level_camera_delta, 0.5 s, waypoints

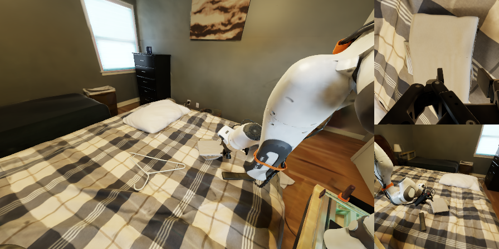R 247 504 561, -1 80 60, 1 60 -80, 50. Camera 641, 3 52 86, 100 -6 0

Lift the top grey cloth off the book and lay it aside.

R498498512506502499500
